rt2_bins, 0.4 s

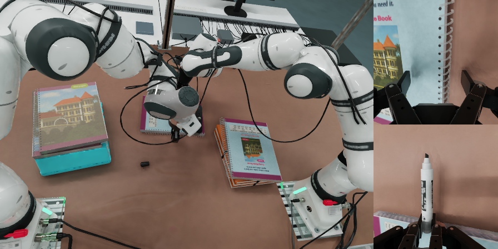R 556 2 24, -2 32 -95, -12 -94 -31, 16. L 343 15 19, 30 -4 -95, -95 10 -30, 78. Camera -251 201 865, 58 -23 -78, -14 -97 18

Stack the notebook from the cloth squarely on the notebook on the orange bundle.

0 128 128 128 128 128 128 255 128 128 128 128 128 128 32
